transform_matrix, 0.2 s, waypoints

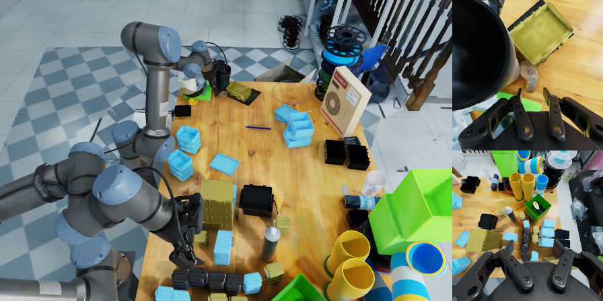R 369 -330 428, 48 -2 -88, -3 -100 1, 88. L 372 752 42, 25 6 -97, 26 -97 0, 51. Camera 426 -635 1159, 0 64 -77, 100 0 0
right matrix: 0.876 -0.026 0.482 0.369 -0.019 -1.000 -0.020 -0.330 0.483 0.008 -0.876 0.428; gripper: 0.088
left matrix: 0.934 0.259 0.246 0.372 0.251 -0.966 0.065 0.752 0.254 0.001 -0.967 0.042; gripper: 0.051

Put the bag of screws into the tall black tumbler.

left matrix: 0.938 0.242 0.248 0.376 0.234 -0.970 0.063 0.756 0.255 -0.001 -0.967 0.027; gripper: 0.045
